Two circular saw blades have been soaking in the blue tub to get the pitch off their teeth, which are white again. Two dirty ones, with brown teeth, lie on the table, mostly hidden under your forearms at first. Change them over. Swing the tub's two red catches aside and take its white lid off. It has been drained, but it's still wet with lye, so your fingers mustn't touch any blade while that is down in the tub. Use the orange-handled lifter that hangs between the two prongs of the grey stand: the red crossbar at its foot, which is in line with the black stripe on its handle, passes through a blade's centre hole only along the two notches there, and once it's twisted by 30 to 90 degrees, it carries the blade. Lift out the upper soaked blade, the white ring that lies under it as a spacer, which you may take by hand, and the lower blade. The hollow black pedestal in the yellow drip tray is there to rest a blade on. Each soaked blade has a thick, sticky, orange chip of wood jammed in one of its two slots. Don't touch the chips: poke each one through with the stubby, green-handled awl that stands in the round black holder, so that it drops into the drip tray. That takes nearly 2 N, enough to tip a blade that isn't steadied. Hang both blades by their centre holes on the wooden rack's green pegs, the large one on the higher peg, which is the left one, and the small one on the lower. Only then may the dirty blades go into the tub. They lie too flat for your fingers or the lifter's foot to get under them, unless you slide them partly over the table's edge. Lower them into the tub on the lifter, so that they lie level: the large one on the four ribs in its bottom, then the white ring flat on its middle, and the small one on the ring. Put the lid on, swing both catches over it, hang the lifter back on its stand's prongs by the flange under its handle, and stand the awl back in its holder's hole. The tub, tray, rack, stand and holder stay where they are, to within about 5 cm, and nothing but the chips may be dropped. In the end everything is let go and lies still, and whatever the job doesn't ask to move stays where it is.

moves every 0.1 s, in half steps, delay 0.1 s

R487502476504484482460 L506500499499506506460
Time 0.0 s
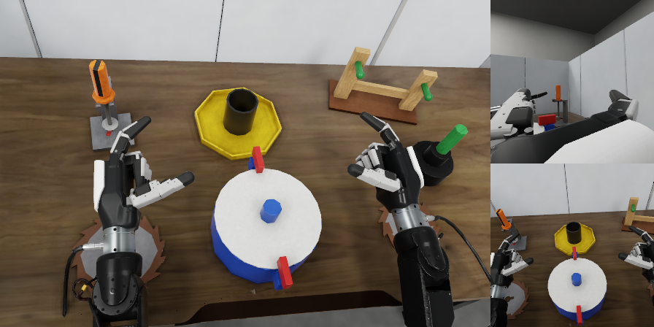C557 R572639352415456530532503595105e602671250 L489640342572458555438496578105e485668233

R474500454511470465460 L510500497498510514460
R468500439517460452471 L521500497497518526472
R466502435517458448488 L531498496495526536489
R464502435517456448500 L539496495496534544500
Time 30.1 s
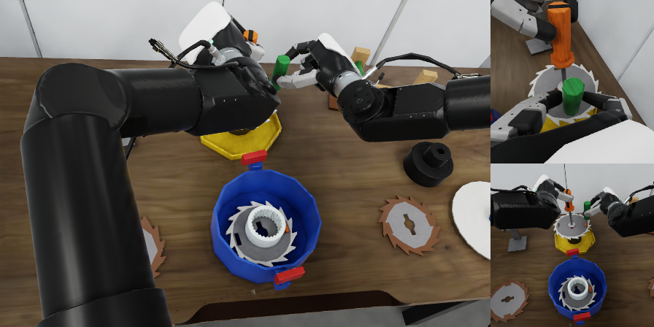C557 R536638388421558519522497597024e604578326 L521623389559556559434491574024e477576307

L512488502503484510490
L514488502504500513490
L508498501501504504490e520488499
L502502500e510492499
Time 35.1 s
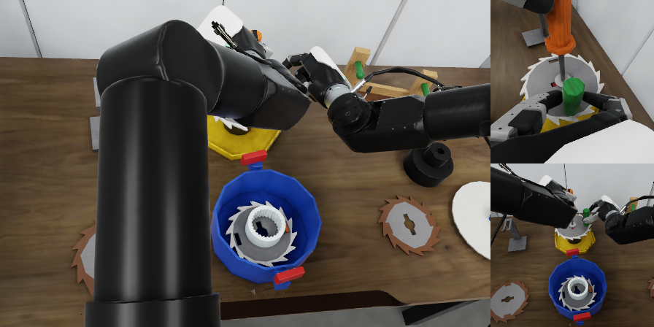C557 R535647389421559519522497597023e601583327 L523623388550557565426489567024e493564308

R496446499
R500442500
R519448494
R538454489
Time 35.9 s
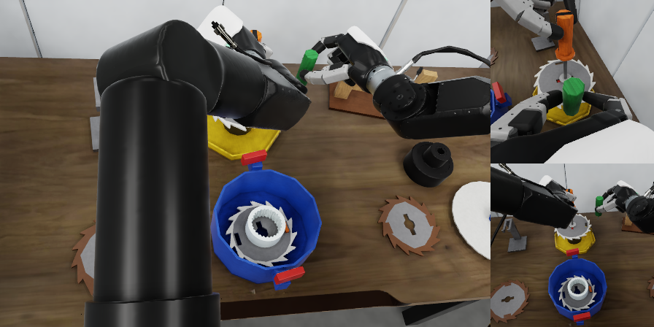C557 R547631386421558518520496598023e614570323 L523623388550557565426489567024e493564308

R652514462496500499490
R652518462496500499490
R652516462496500499490e625512428
R654516464496500499490e620516419
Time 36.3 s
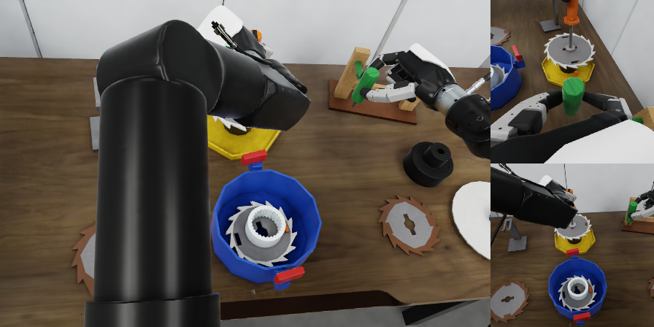C557 R575632379420559516516495599023e637567314 L523623388550557565426489567024e493564308

R654516464
R652516466498502502490
R645520469
R643526471498502500490e569532425
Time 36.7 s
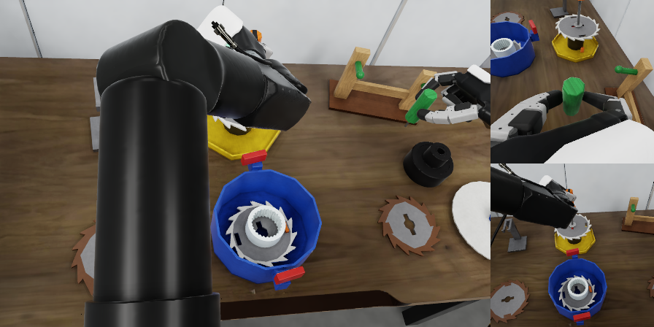C557 R601634372420559512513497599023e657569300 L523623388550557565426489567024e493564308

R610540477e550542446
R581550485
R540538491
R509520493
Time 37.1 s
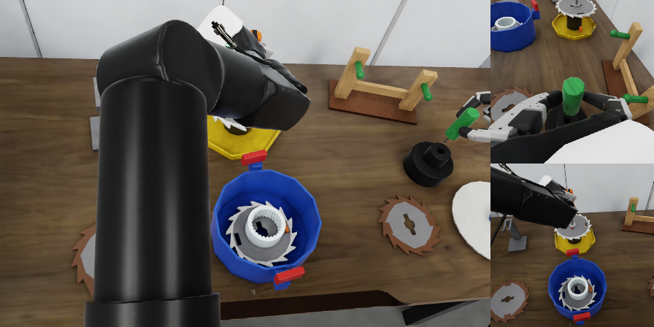C557 R624641368421559514515497599023e667575289 L523623388550557565426489567024e493564308

R499506496
R496498501
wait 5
R500508500 L500494500
R502518500 L500488502
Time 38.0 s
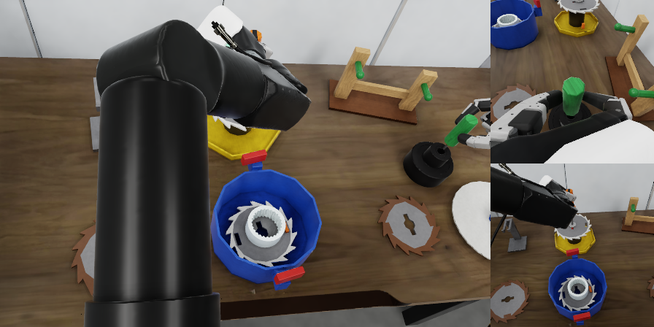C557 R625643367420559513514498599023e667577289 L523623388550557565426489567024e493564308

R500526500 L502484502498500500490
R502532498e507534495 L504482503e527466492
R502528498e509536491 L501476504e532460488
R506528497 L501466506504502501490
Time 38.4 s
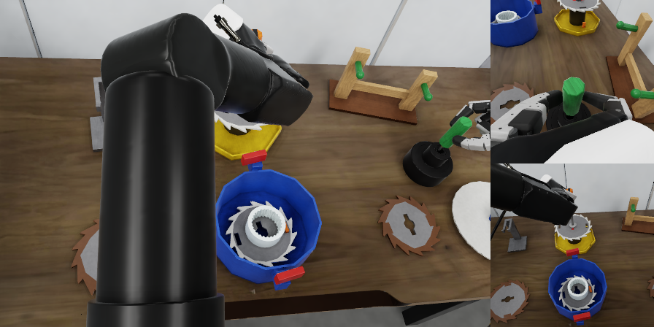C557 R623646368420558513513496599023e667580290 L523622388550558563426492566024e495560307

R507528495 L503464505
R505526497 L502466502e522464487
R500514500e505520495 L500476502e522470489
R502506500e505514493 L502480502
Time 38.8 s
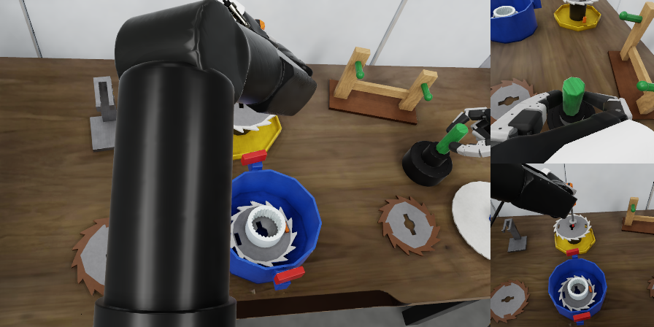C557 R624650367420559512513497599023e667584289 L523617389551558564426492567024e498555305

R504504499 L504492501
R504504499
R502504498
R504504499
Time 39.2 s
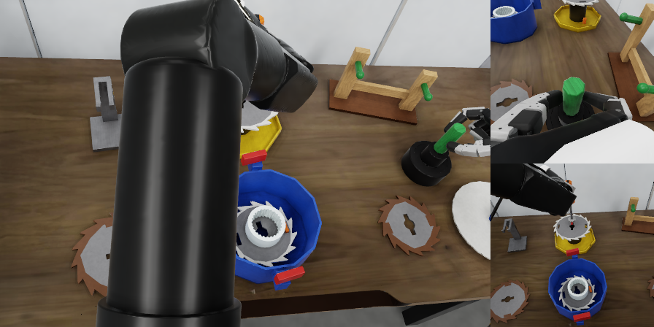C557 R623651367420558513513497599023e668586289 L523615389551557564426491567024e499553305

hold
hold
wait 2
R500500500500498500514 L487500492500504500490
R500500500500498500514 L472498484500510500490
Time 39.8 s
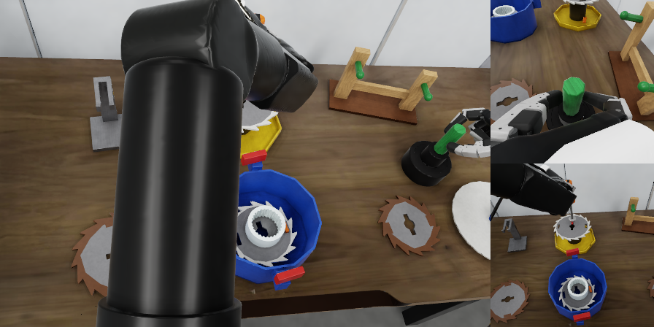C557 R624651367420558512513497599023e668586289 L523615389552557564427491567024e498553304

R500500500500500500510 L436498465498520502490
L405496453500528502490e391464469
R498474500e513498482 L375500441498532500490
R498448500e516486470 L362510433496534497490
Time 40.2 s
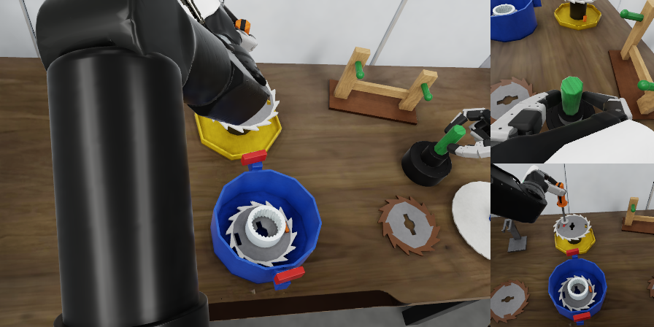C557 R624651367420559512513498599026e668585288 L515614382563557553442489581024e484549300

R502426502 L352520429496532497490e318518427
R502422500 L350530429496532499490e318540415
R490402501495504507500 L350542433495528495490
R482386502488508513500 L355550436497528495490
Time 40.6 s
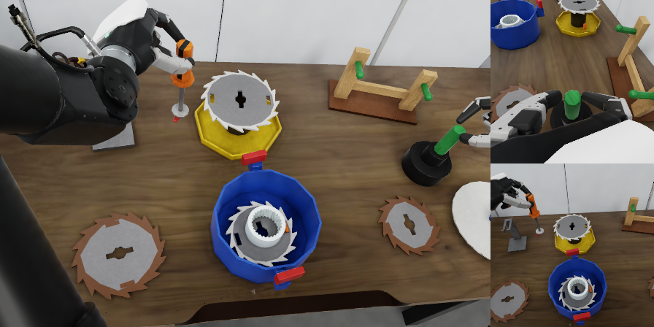C557 R625642367421560511513498599026e671582284 L495616370573559534466489594024e457549289

R466404501479514519500 L363554451498526498490e396578433
R456428500470520528500 L370558462498524500490e407598439
R446466495461524533500 L396542494500514498490
R442490494457524535500 L419528517502506498490
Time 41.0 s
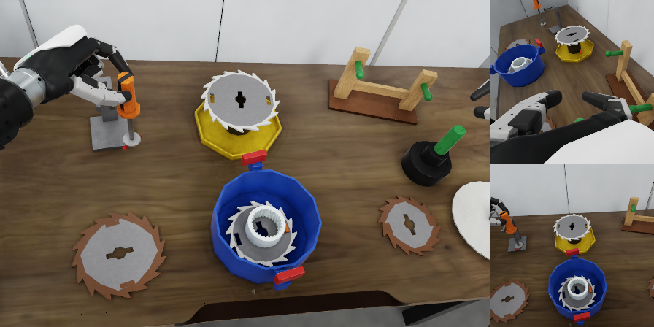C557 R620624367413547514527522594026e671573281 L471626359580559511492492599024e437564277

R442508494455524534500 L457514518
R446518495453524534500 L485504510
R446524497455526534500 L497502504e487524488
R444530498455526534500e470492544 Le486524484
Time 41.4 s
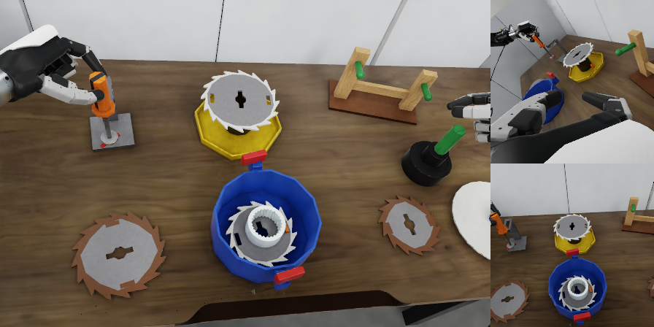C557 R610627365406528519532559574026e668573286 L464628361580559510494491599024e432572274

R444536498453526534500e465490548 L496500501
R444540496453526532500 L490502499
R434544497455528532500 L494504499
R426554496453528534500 Le488524484
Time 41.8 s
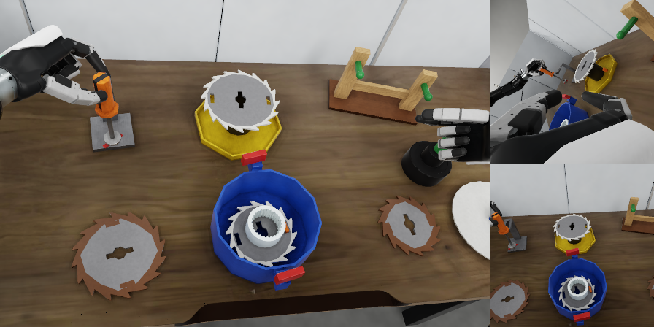C557 R598633364406511532524587543026e662573295 L464629361580559510495491599024e431575273

R404572491455524532500e449536564 Le486528484
R390584489458522529500e440552567
R381586488467516520500
R376584489476510515500
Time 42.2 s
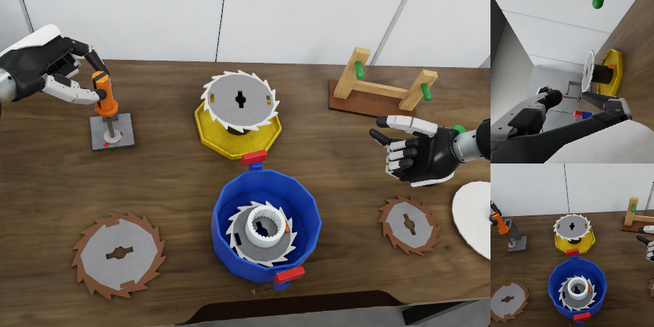C557 R580646364412501547508599512026e652581306 L464628361581558511494490599024e430578272

R376566505484506512500 Le490522486
R378552518487504508500e423590544 Le490524486
R386534535491504505500e422586536
R391520544493506507500
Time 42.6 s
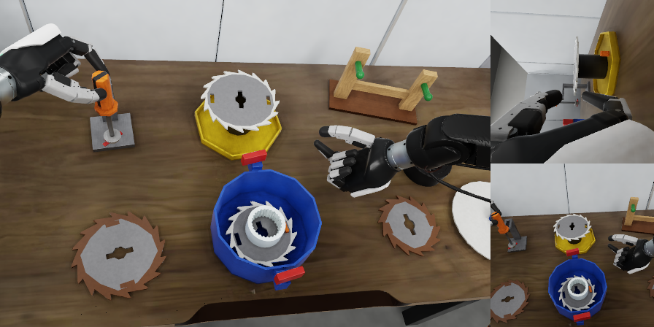C557 R558657366414502551502600501026e638594316 L464628362581558511494490599024e429580270

R409512542497504506500
R424504540e429546519
R439500534e442544510 Le493520489
R447496533 Le493522489
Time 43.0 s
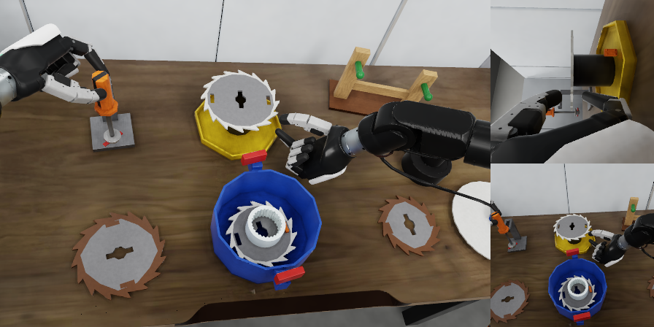C557 R541659374415500552500600500026e623603321 L464628362580558511494490599024e429581270

R454504526
R458502527
R470500516e466526499
R487496508e486522496
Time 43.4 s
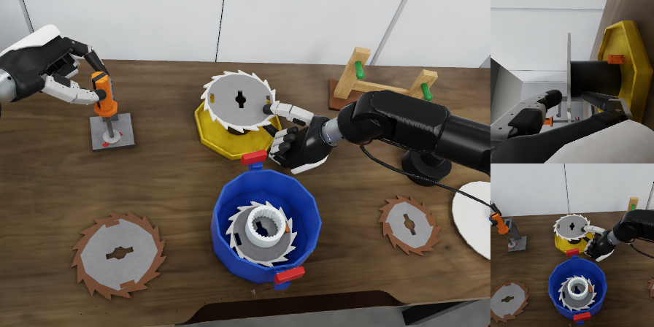C557 R534660379415500553500600499026e615608323 L464628361581558511494490599024e428583269

R496494501
R502504498
R502504500
hold
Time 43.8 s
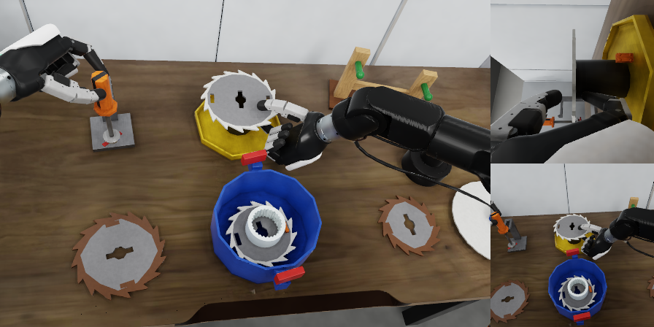C557 R531659379415499553499600499026e613610323 L464628362581558511494490599024e428583269

hold
hold
hold
R500500498498500500470 L495500505
R500500500498500500470 L490500511501500496490
